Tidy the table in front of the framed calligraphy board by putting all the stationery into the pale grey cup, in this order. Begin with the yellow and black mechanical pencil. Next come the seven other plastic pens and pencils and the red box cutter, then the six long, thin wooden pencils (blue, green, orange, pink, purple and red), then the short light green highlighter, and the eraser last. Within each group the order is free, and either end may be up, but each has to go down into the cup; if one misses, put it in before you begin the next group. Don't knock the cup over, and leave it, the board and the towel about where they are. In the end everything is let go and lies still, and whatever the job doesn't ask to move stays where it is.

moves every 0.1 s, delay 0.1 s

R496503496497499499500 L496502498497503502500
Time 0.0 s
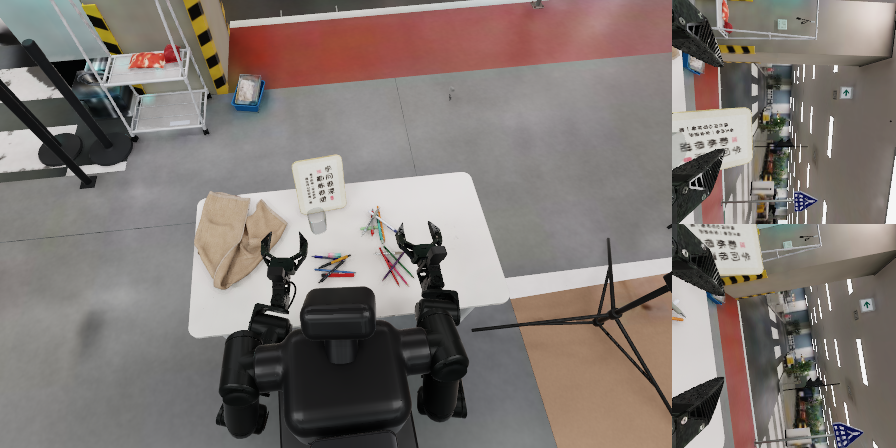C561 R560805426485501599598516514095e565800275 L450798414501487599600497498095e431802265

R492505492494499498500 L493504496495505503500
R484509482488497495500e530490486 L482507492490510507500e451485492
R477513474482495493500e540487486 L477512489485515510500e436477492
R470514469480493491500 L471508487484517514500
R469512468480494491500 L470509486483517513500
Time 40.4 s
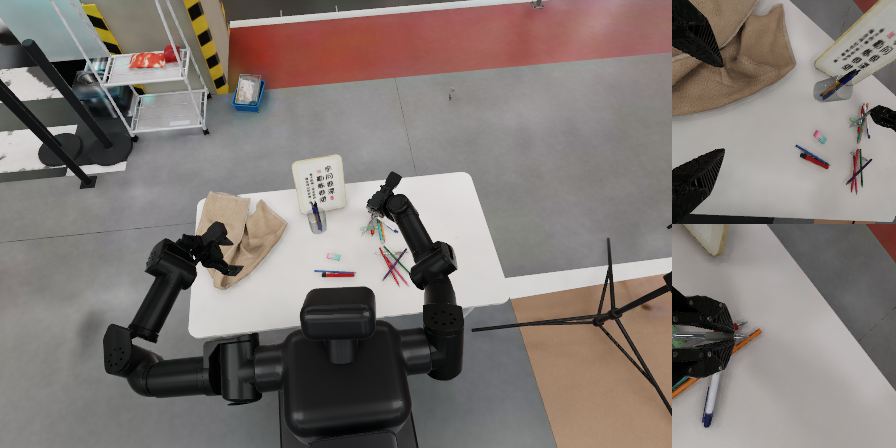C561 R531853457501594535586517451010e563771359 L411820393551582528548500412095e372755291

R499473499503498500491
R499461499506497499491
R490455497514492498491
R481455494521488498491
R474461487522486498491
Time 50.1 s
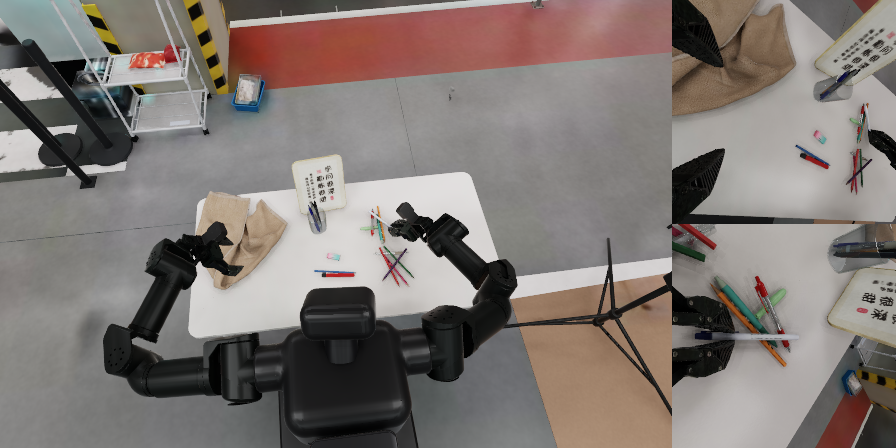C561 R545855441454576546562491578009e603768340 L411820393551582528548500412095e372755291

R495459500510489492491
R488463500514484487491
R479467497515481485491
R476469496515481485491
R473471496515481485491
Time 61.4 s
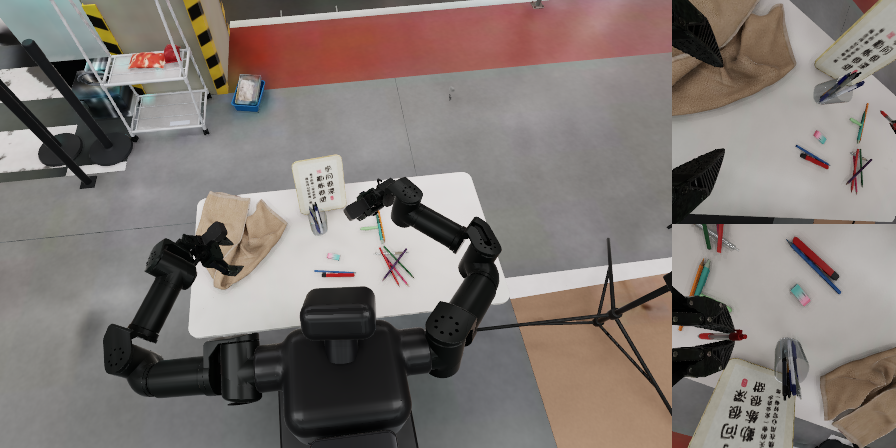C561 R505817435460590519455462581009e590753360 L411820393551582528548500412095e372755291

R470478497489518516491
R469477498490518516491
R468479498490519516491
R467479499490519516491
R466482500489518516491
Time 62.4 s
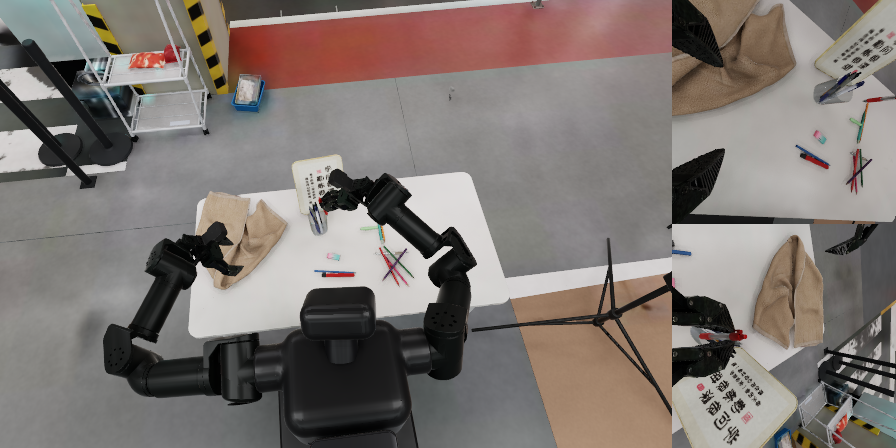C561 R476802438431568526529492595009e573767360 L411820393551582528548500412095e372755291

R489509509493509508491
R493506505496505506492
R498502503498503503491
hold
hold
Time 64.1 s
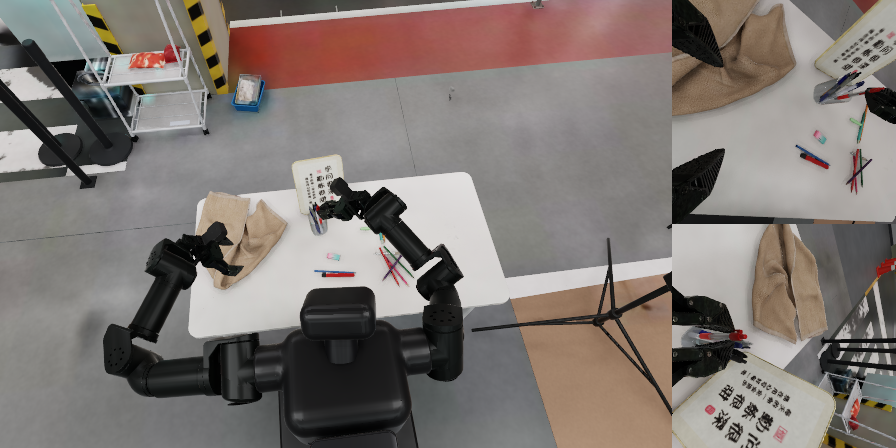C561 R474822440429565528541505591009e566776355 L411820393551582528548500412095e372755291

R497521503495500497500
R495514505493499496500e484482516
R495505507495500497500e486480516
R498502507497500497500
R500501503
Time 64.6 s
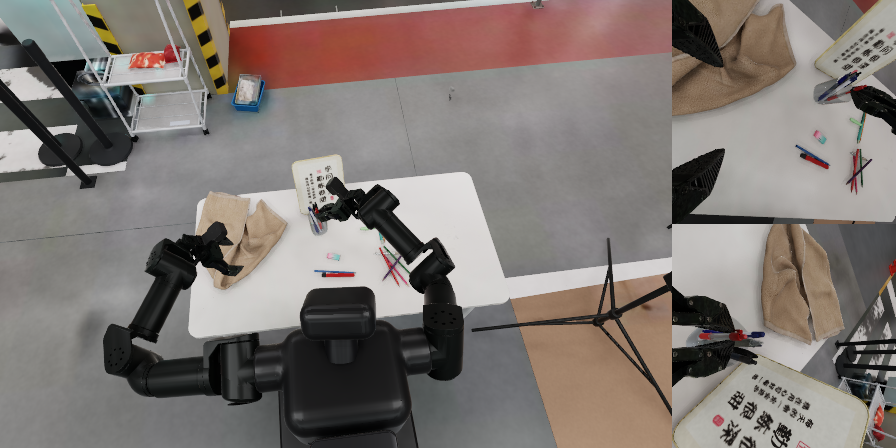C561 R472831442433571522542512590009e561772359 L411820393551582528548500412095e372755291

hold
hold
hold
hold
R500499500500500500523
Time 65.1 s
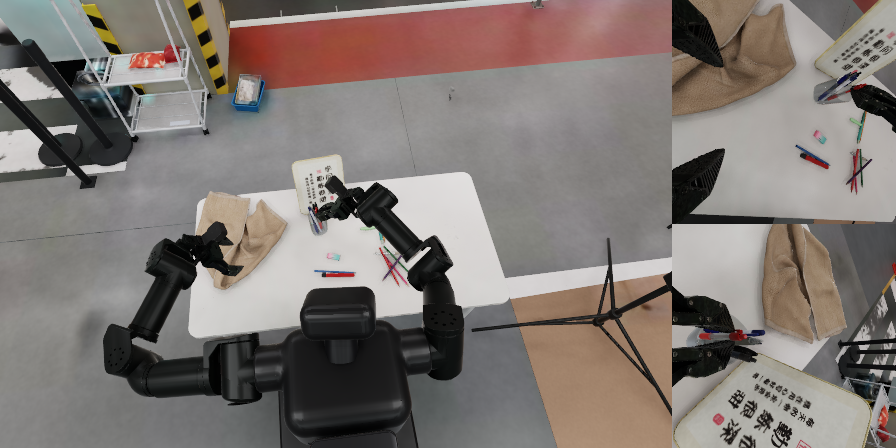C561 R472831442433571521542512590009e560771360 L411820393551582528548500412095e372755291

R500499500500500500523
R502494500500500500518
R505489499500500500508
R511476497
R516466495
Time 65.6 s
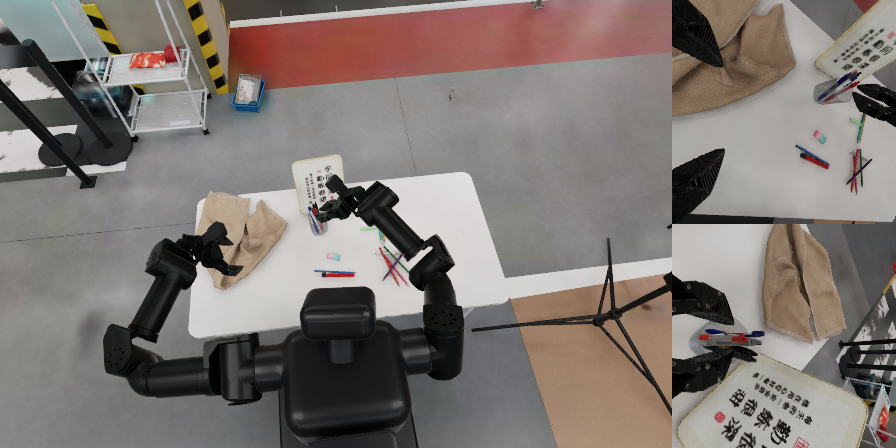C561 R474828441433572521542512590031e561770360 L411820393551582528548500412095e372755291

R517470479503496492500e526489503
R515479461505492485500e523488503
R508490449506490482500
R505498447506491482500
R503505445505490481500
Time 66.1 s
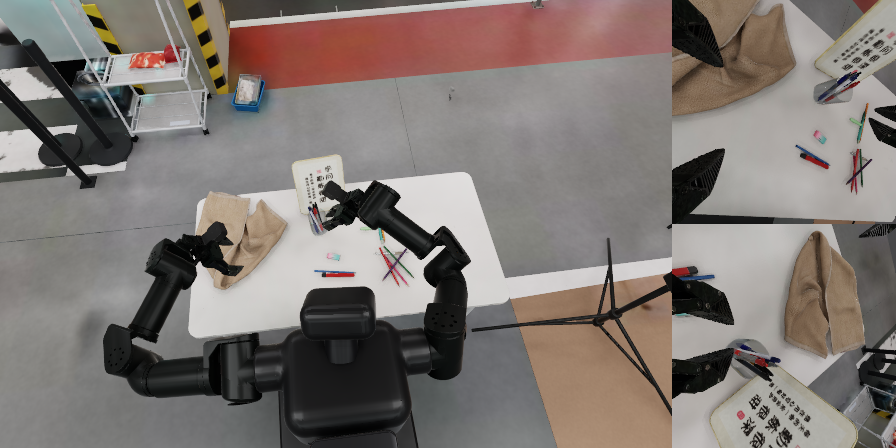C561 R481818425448583520534499594032e570766361 L411820393551582528548500412095e372755291

R502507445505490481500
R500510446506490482500
R501511449506490482500
R507517451507491479500e477458521
R508524447507490477500e464466517
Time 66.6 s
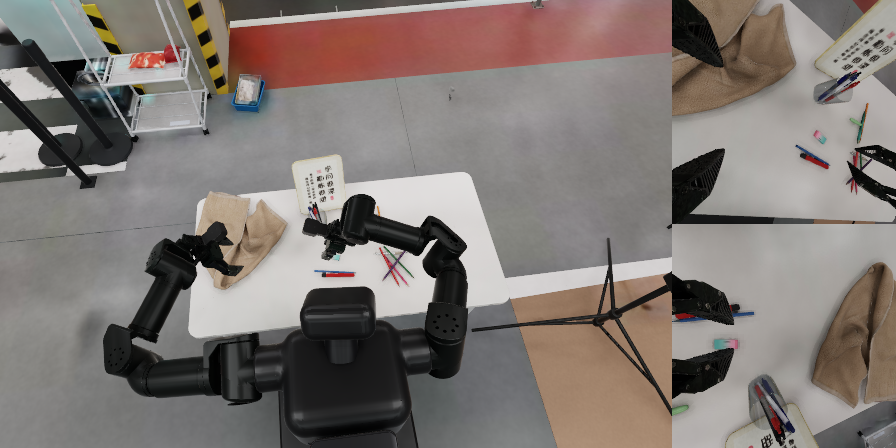C561 R481824399471594520517485597032e566758366 L411820393551582528548500412095e372755291

R507530456506491478500e459479511
R506534469505492480500e458490505
R503526487503495488500
R501516498502497494500
R500508502501499497500e493492502
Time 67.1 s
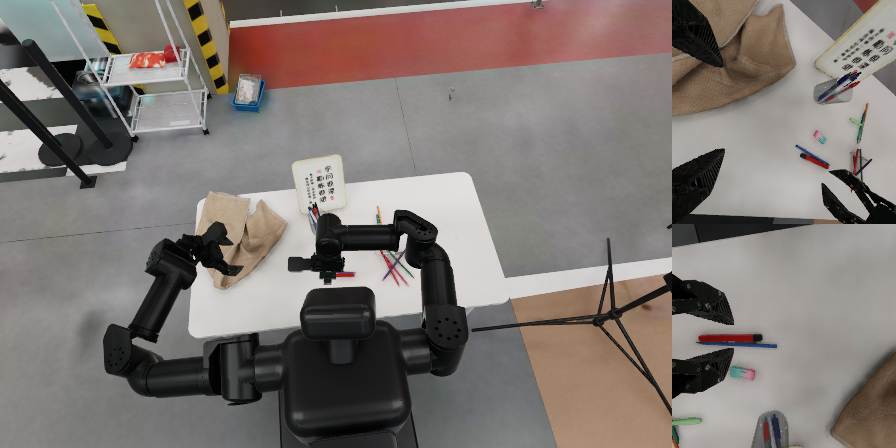C561 R483836384495597525500475597032e552751369 L411820393551582528548500412095e372755291

R500504499e497491502
R501499502
hold
hold
hold
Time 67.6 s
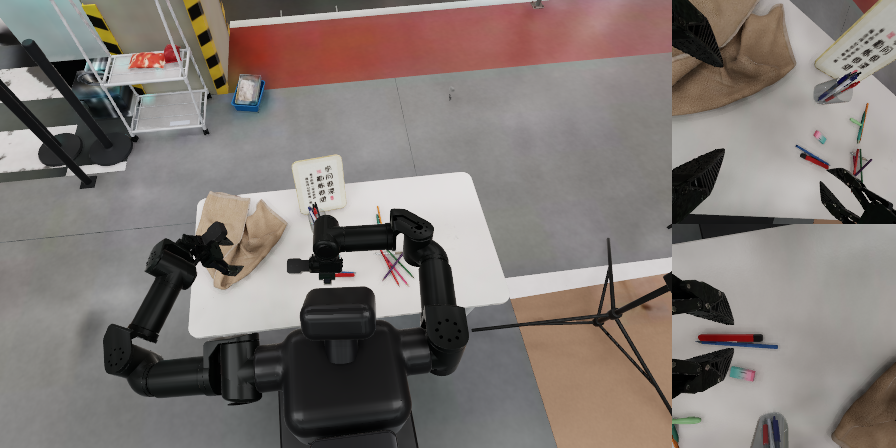C561 R484838384497597525499474597032e550749370 L411820393551582528548500412095e372755291

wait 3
R500506502500500500490
R500512503500500500490
R501525505500500500492
R501535507e497498500
R502538505e494496501
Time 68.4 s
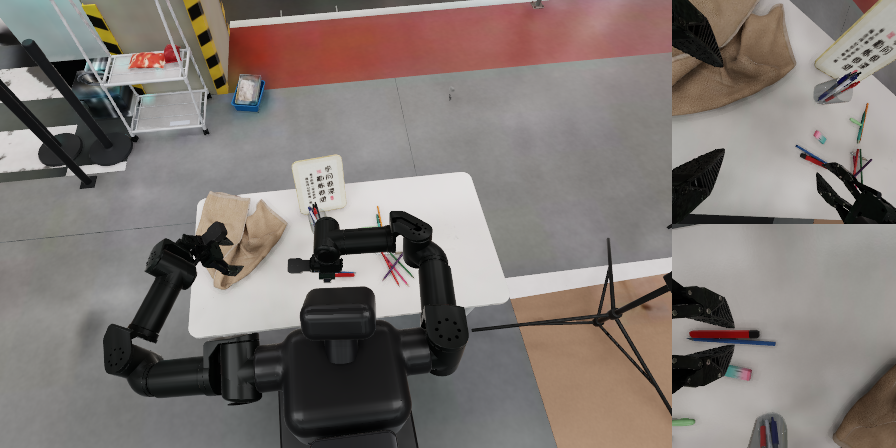C561 R483847386495597525500475597023e550751369 L411820393551582528548500412095e372755291

R504533510
R503524507
R502517502
R501510501
R500507499
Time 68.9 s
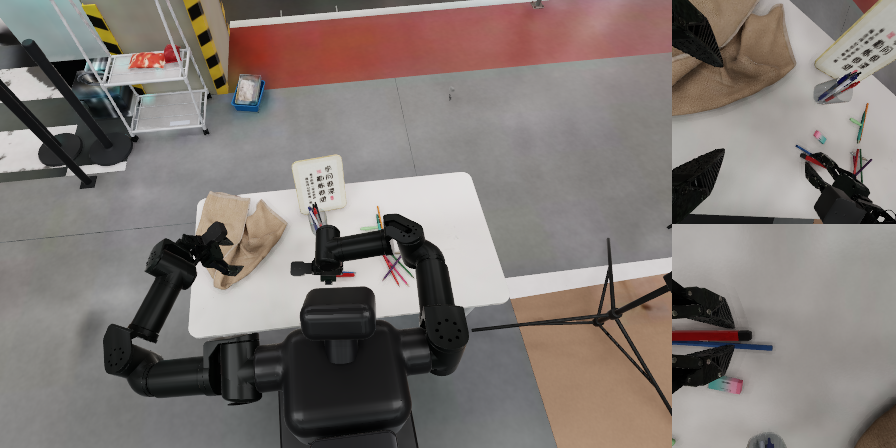C561 R484857390496596526499474596023e547751369 L411820393551582528548500412095e372755291

R500504499
R500502499
R501502498
R501502498
R500502498
R500502498
R501502498
R501502498
R501503499499500500477
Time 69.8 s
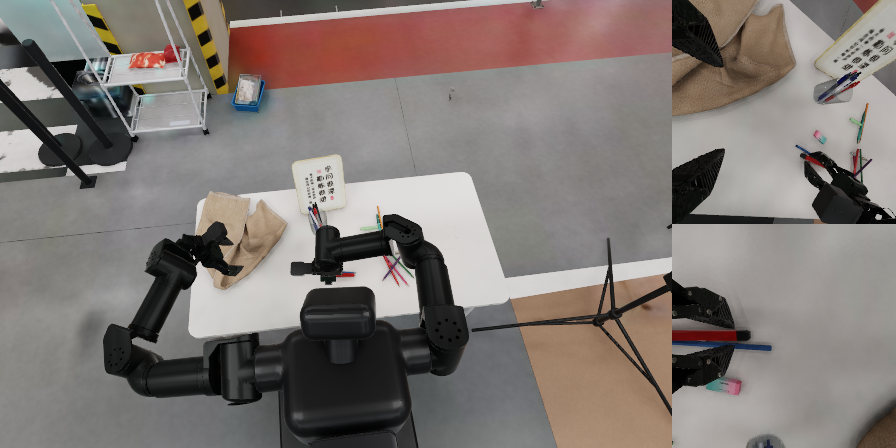C561 R483858390496596526499473596023e547752369 L411820393551582528548500412095e372755291

R501503499499500500477
R501503501500500500485
R502502501500500500488
R502502501500500499488
R502503501500500499488
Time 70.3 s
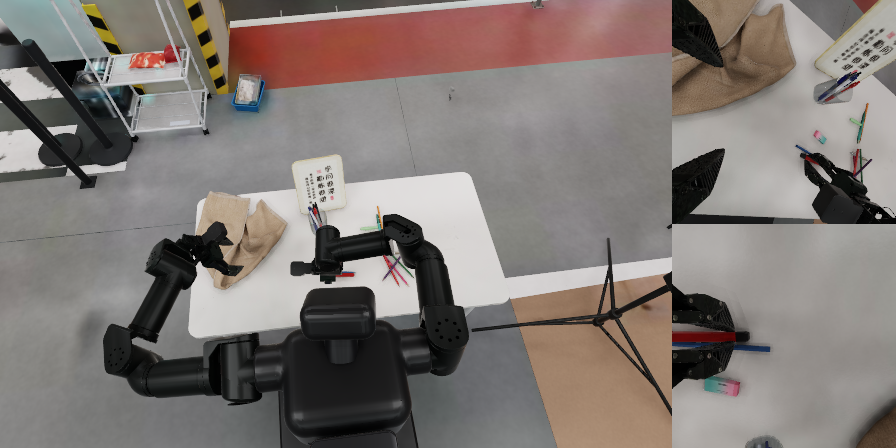C561 R483858390496597526499474597013e547752369 L411820393551582528548500412095e372755291

R502503501
R503502500
R503502500
R503503500
R503503500
R503502500
R503496499
R503490499
R500474499501501504490
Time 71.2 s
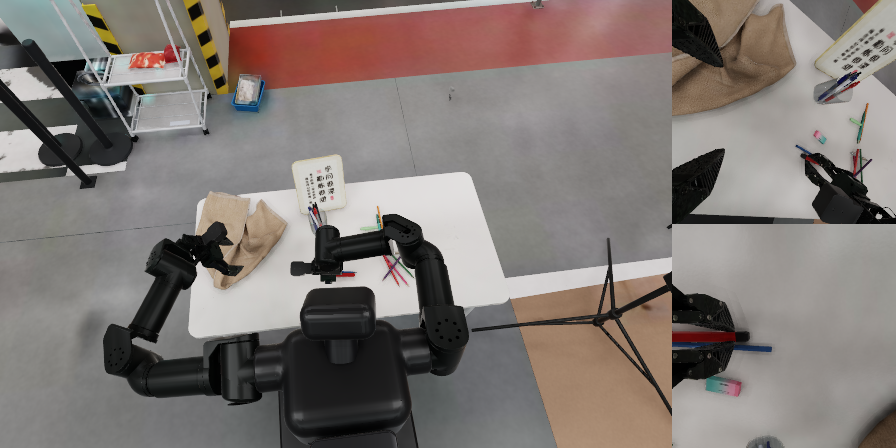C561 R484857390497597525499475597013e549751369 L411820393551582528548500412095e372755291

R498461500503502507490
R499456508505505515490
R497455514506507523490
R502457520506509525490
R502459522507509525490
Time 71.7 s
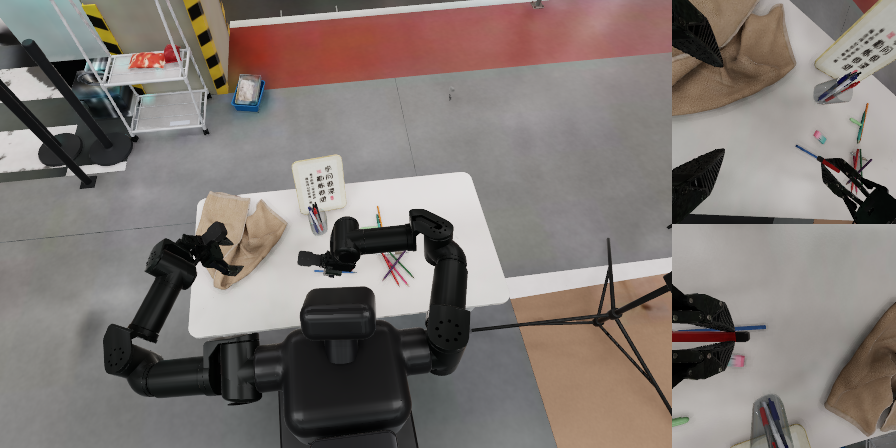C561 R482836394472589535516469594013e570748368 L411820393551582528548500412095e372755291

R502462526507508524490
R502464526506508524490
R502466528506509524490
R502468529506509524490
R501471530506508524490
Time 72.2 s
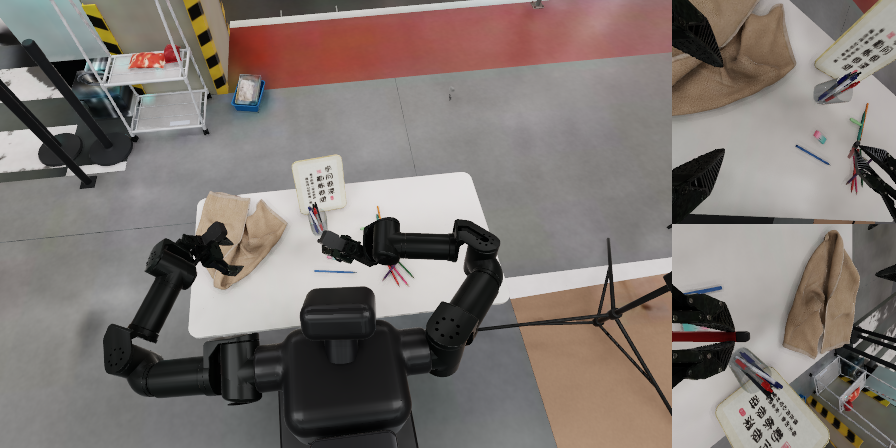C561 R481818407445567550542470586013e593750359 L411820393551582528548500412095e372755291

R500473531506508524490
R500477534506509524490
R499480537506509524490
R496488539505509523490
R493494540505508523490e479541490
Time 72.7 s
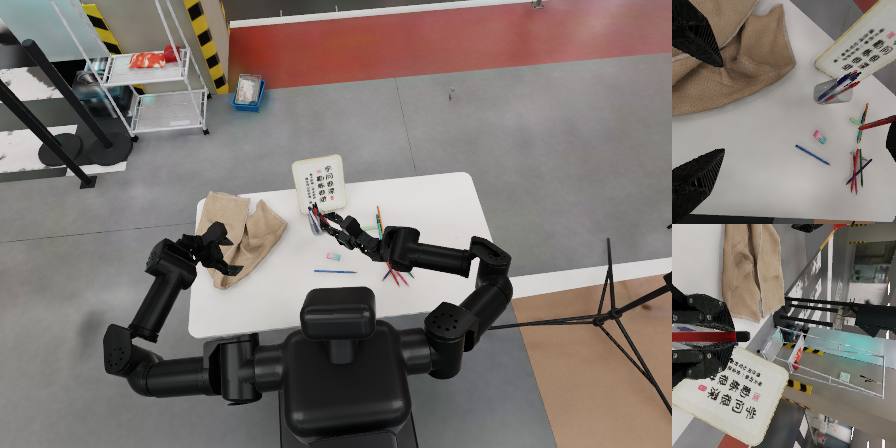C561 R479803426431531566564484575013e599759350 L411820393551582528548500412095e372755291

R490504533505507520490e472543491
R491513528503507518490
R491513516502504512490
R495511509501503507490
R498504504501501503490
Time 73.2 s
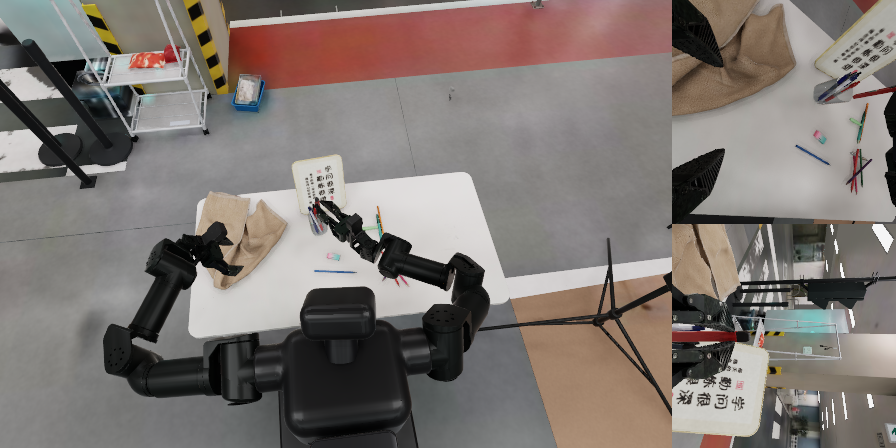C561 R475805440434504575575501566013e587776347 L411820393551582528548500412095e372755291

R499502501
hold
R499498501
R499498500
R499498500
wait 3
R499504500499500500506
R498509499
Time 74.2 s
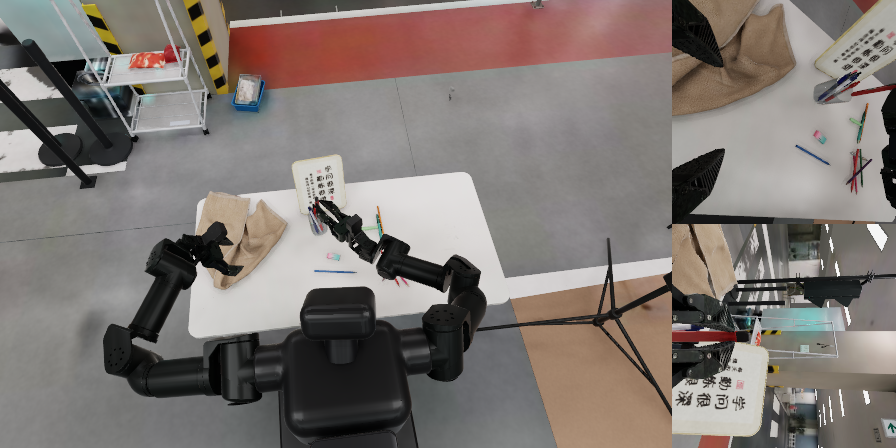C561 R474806440433503574575501567013e585778346 L411820393551582528548500412095e372755291

R500520498499500499500
R502528496
R503534495498500499500
R503536494497500499500
R502536497497501498500
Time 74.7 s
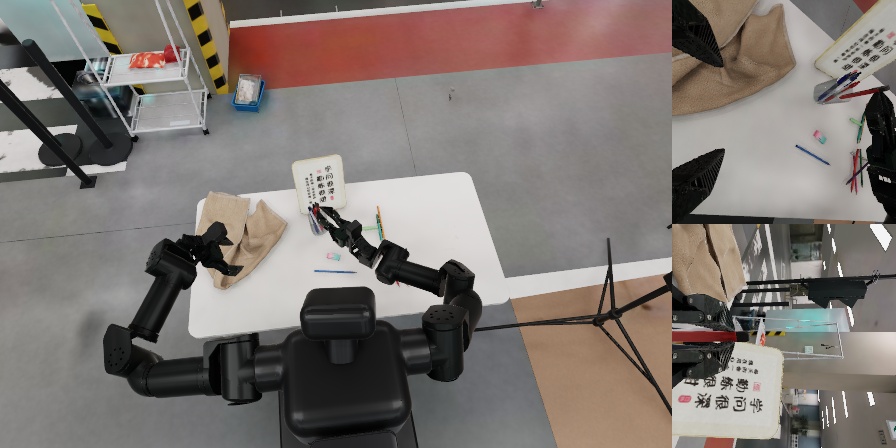C561 R475818439433505574574502567013e581781345 L411820393551582528548500412095e372755291

R501536499497501498500
R498528503495500497500
R497522506493500495500
R497510507494500496500e497499502
R497503505495500498500e499499501
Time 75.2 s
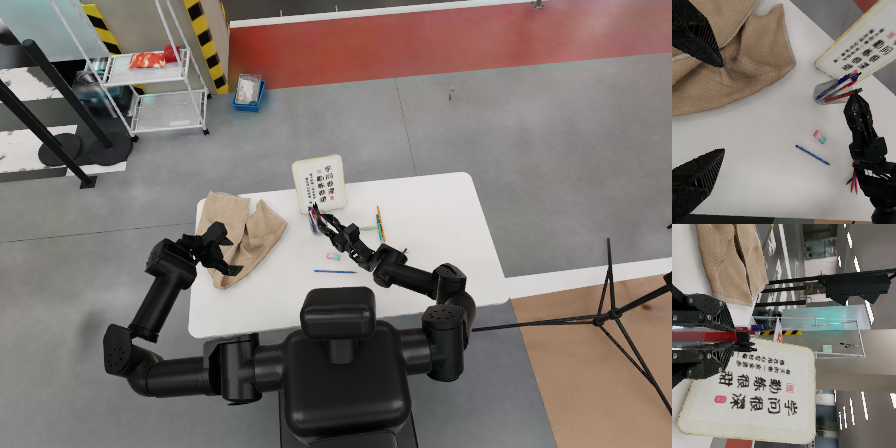C561 R474830440434515574575503566013e578783344 L411820393551582528548500412095e372755291

R498500502
hold
hold
hold
R500499500500500500519
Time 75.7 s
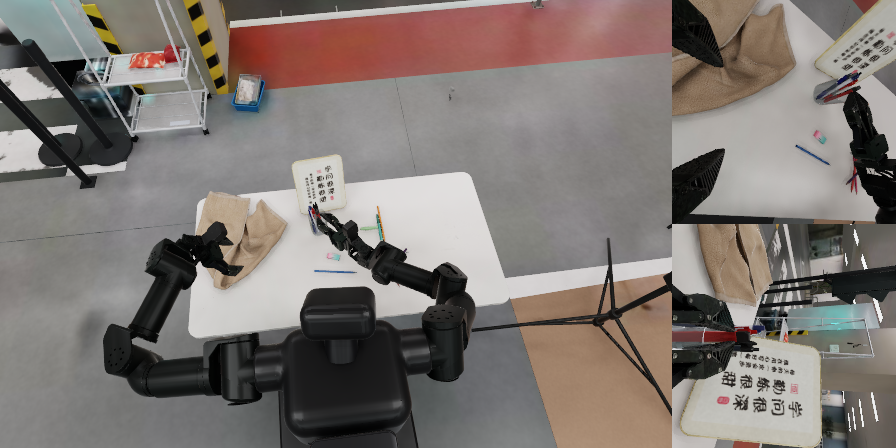C561 R474831441434518573575504566013e578783345 L411820393551582528548500412095e372755291

R500499500500500500519
R503496497500500500516
R508493493500500500507
R516484484500500498500
R522479477499499496500
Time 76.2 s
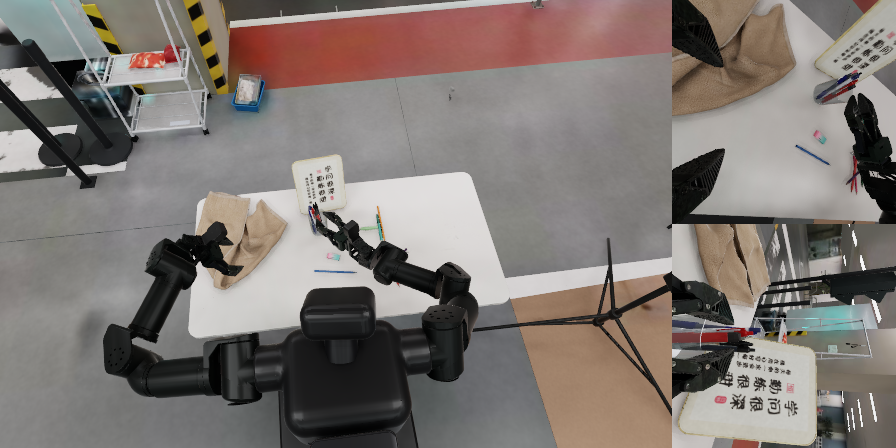C561 R475828438434518573575504566031e582781345 L411820393551582528548500412095e372755291

R526482476496495487500
R528488480494493478500
R529486484494492475500
R528488485494491475500
R529491486495491474500
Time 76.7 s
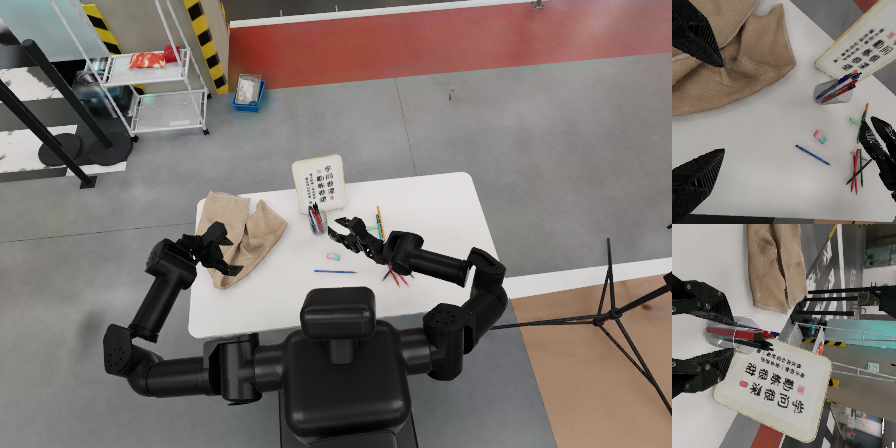C561 R488824427438547562566489574031e599765347 L411820393551582528548500412095e372755291

R529492486494491474500e504470514
R528494486494491475500e496475516
R527493489494491476500
R526496488494491475500
R526497488494491475500
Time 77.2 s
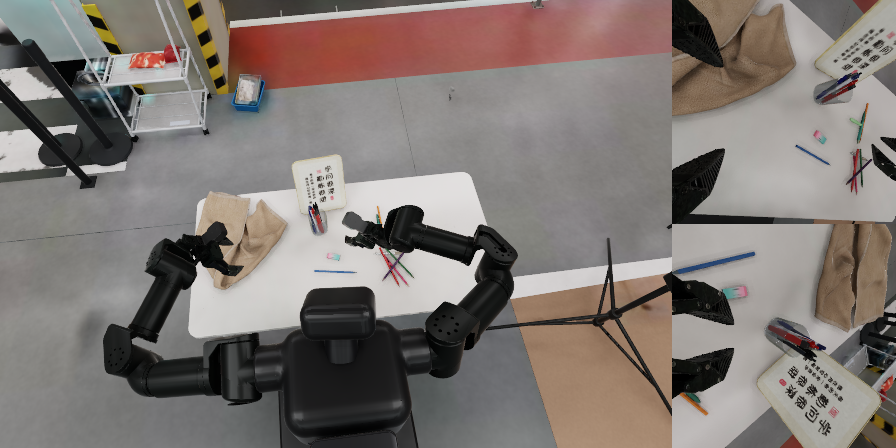C561 R506824417463582543541473587031e597749356 L411820393551582528548500412095e372755291

R526501488493491475500
R527503489493491474500
R527506489494491474500
R526509490494491474500
R525515491493492474500e455472519
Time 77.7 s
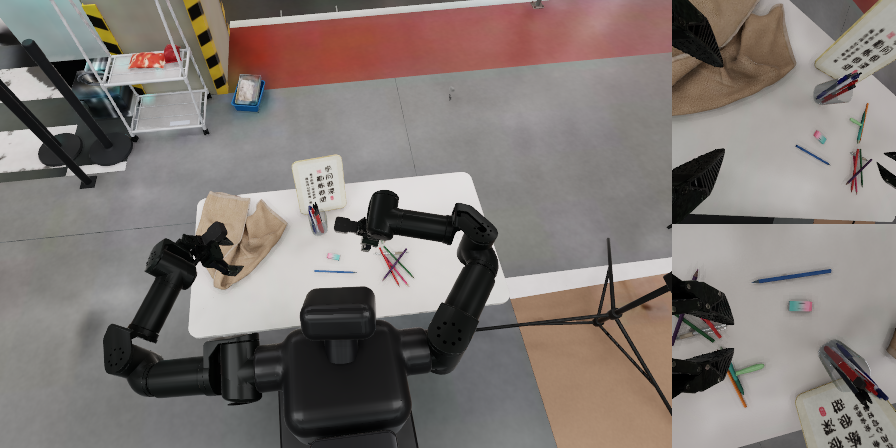C561 R519826411495596529516472595031e584739366 L411820393551582528548500412095e372755291

R524518493493492474500e448471517
R520518498495492476500
R514518501496493480500
R507514501497495486500
R504509503499497491500e469491501
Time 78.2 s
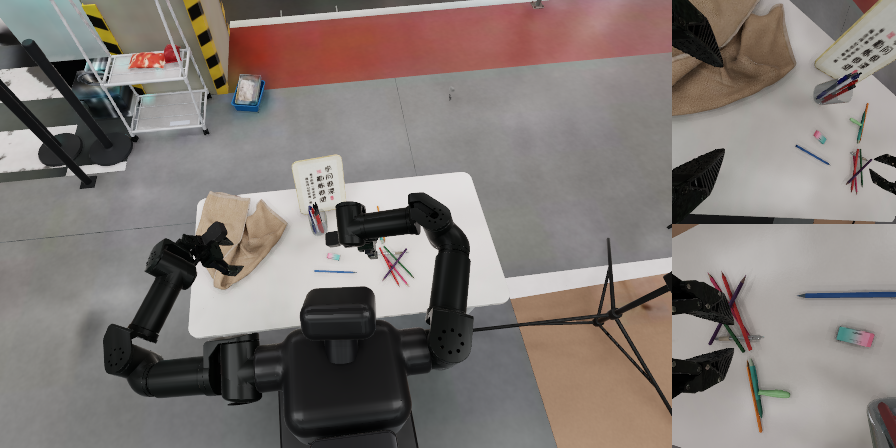C561 R528836407530594519494482598031e561730373 L411820393551582528548500412095e372755291

R501504503500499496500e483491500
R502499506
R501499503
hold
hold
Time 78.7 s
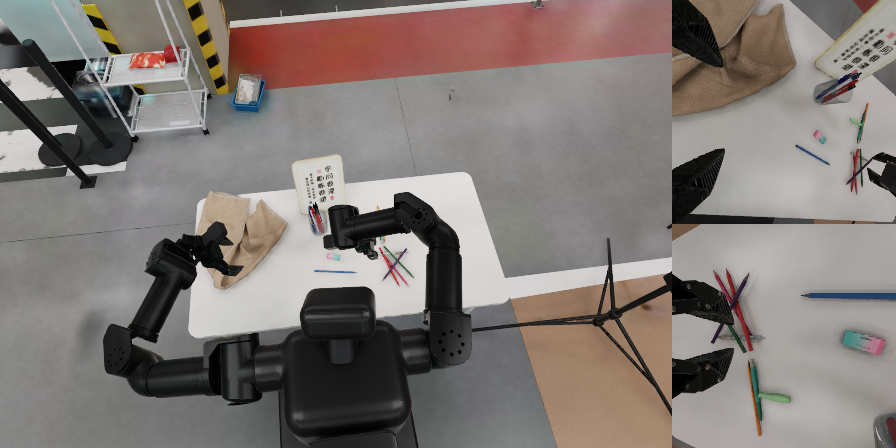C561 R529837407535592519491483598031e554728373 L411820393551582528548500412095e372755291

R501506502500500500486
R502512503500500500486
R505526504500500500489
R506536506500500499495
R508538505e491522498
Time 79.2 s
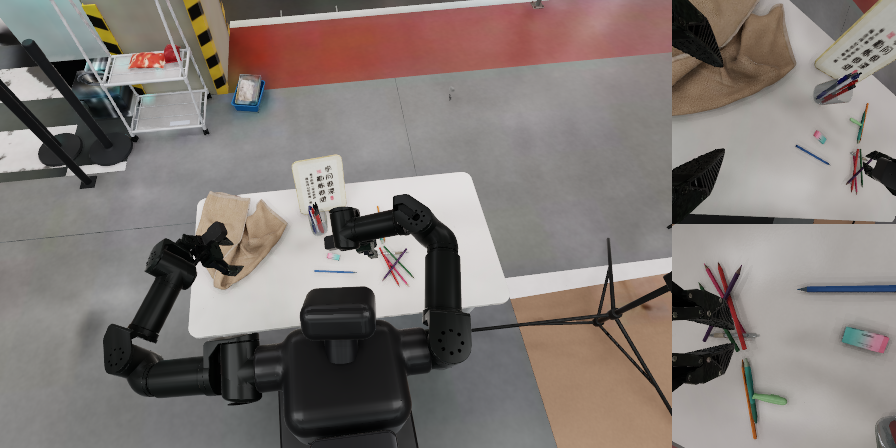C561 R529844410534592520491482598019e553731373 L411820393551582528548500412095e372755291

R507536503
R506525504
R504518501
R501510501
R502507500
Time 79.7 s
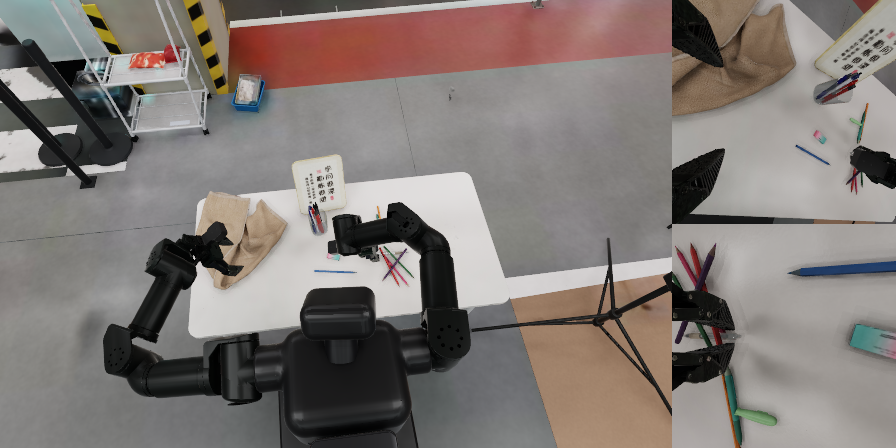C561 R532857412535592519491482598018e550740372 L411820393551582528548500412095e372755291

R501504500
R501502500
hold
hold
hold
R500500501500500500482
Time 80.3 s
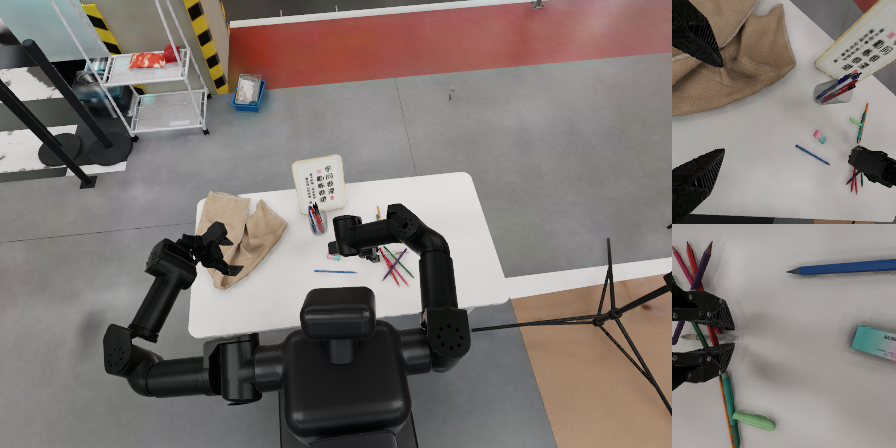C561 R532858412535592519491483598018e550741372 L411820393551582528548500412095e372755291

R500500501500500500482
R500500501500500500489
R500500501500500500492
R500500501500500500492
R500500500500500500492
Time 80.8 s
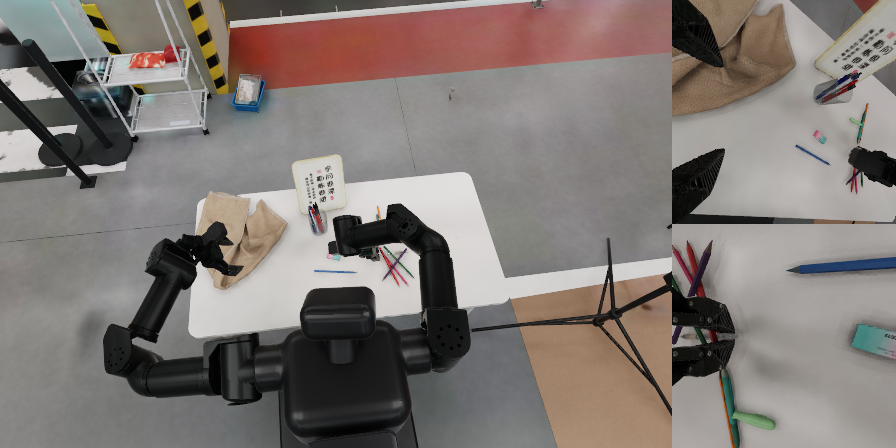C561 R532858412535592519491483598008e550740372 L411820393551582528548500412095e372755291

hold
hold
R496497500500500503492
R493493499499500505492
R485486499499500510492
R479480498499500515492
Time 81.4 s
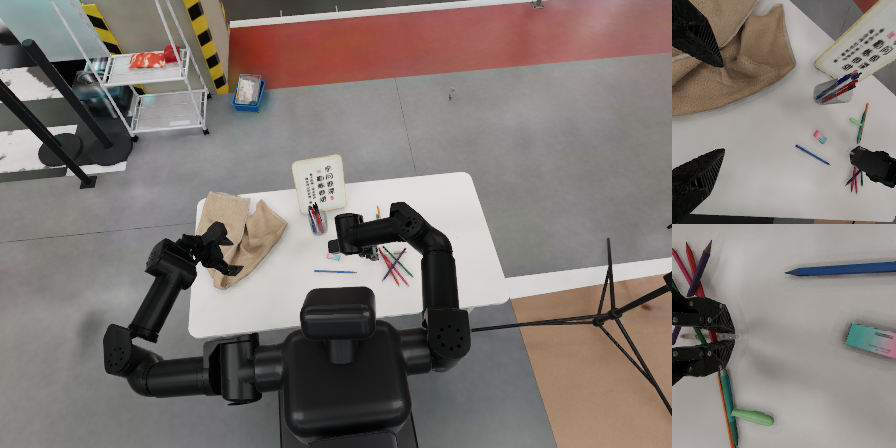C561 R530856412530593519492483598008e553738372 L411820393551582528548500412095e372755291

R476475499499500517492
R476474499498501517492
R474466500499501514492
R475459501499500511492e520485497
R471454506501502512492e520488496
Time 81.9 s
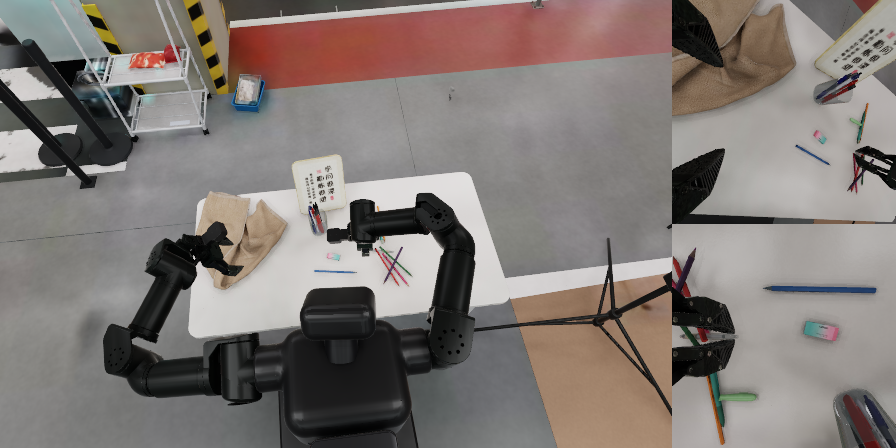C561 R517843411505599516497484599008e568730372 L411820393551582528548500412095e372755291

R471453510502506515492
R471454514503509519492
R472457516504511522492
R473461516504512523492
R472463516503511524492
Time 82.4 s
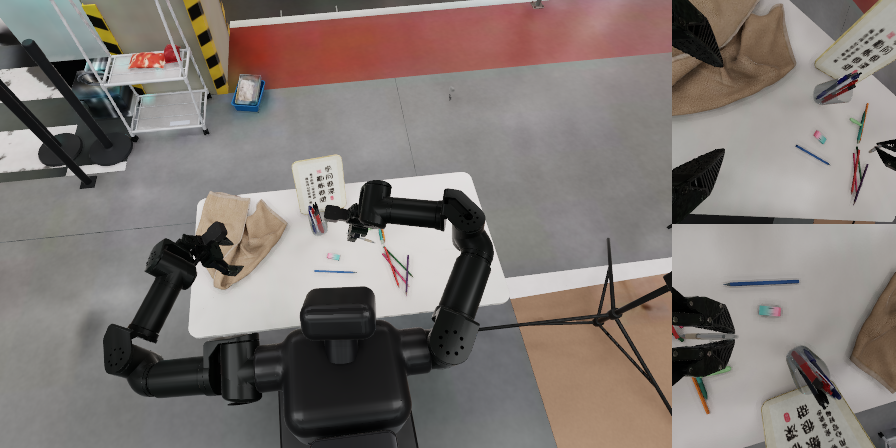C561 R502821416477595522515481597008e580727369 L411820393551582528548500412095e372755291

R471464518503511524492
R472466520503511523492
R471470521503511523492e514523492
R470472522503511523492e510527493
R469480525503511523492
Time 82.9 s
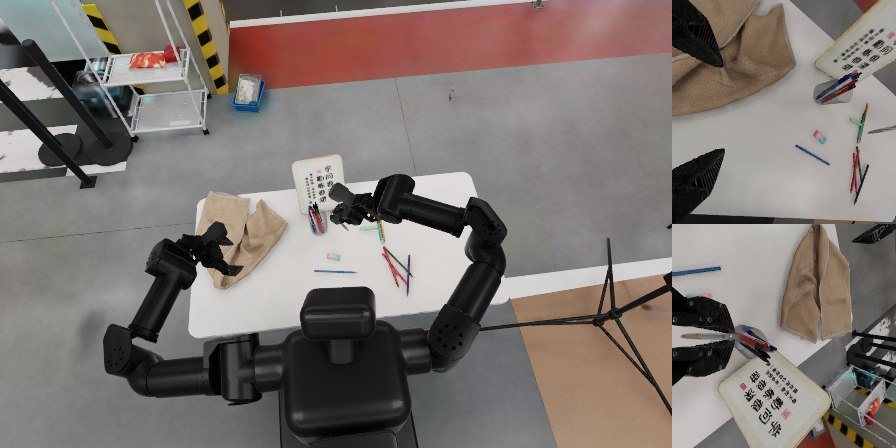C561 R485801428443573537543489590008e589736364 L411820393551582528548500412095e372755291

R469486529503511523492
R476500527501510519492
R480510523501508516492
R488513516501506510492
R494513508500504506492
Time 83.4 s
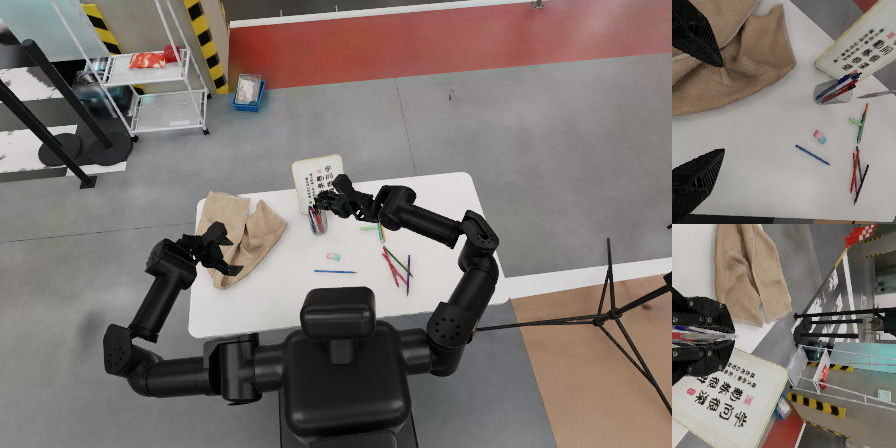C561 R473800441429550550558501581008e588748362 L411820393551582528548500412095e372755291

R497505504500501503492
R500503501
hold
hold
hold
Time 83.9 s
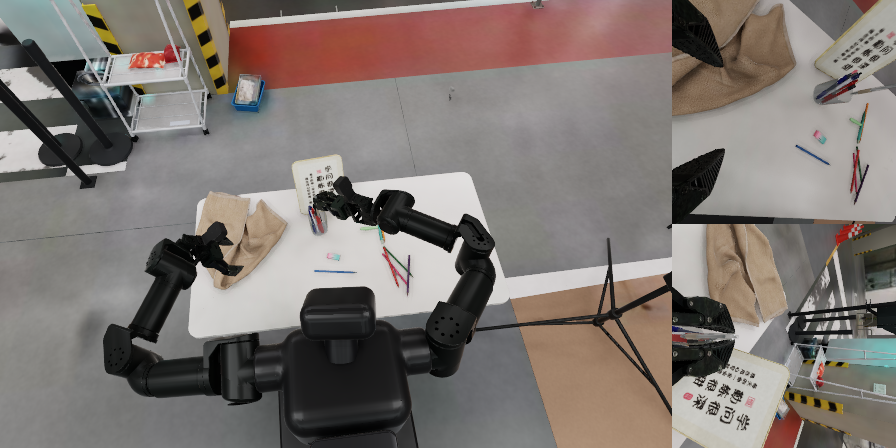C561 R472801442429549550559502581009e587751362 L411820393551582528548500412095e372755291

R501504500500500499506
R501508499
R502520497499500499500
R503529495
R503535494498500499500
R502536494497500499500
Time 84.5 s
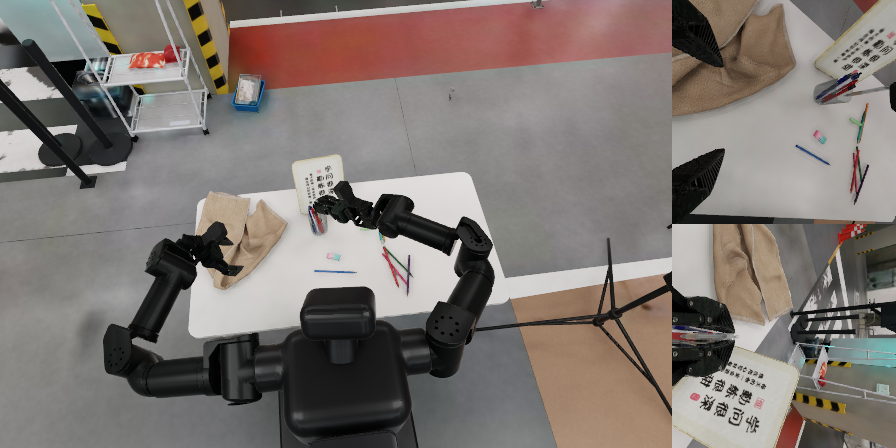C561 R473808441429549550559502581009e587754361 L411820393551582528548500412095e372755291

R500535497497500498500
R499535500497500498500
R497527504494500497500
R496522507492500496500e479504506
R495508508494500497500e482501506
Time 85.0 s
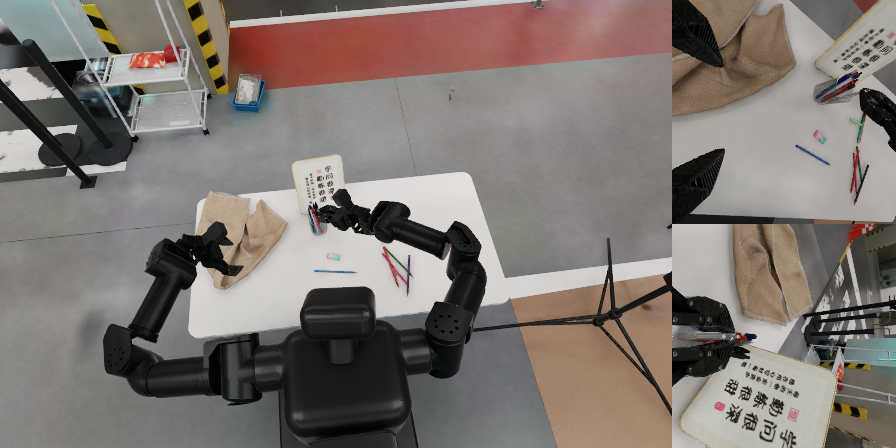C561 R473825441431556546559506581009e582759361 L411820393551582528548500412095e372755291

R495502506496501498500
R497500503
R498499501
hold
hold
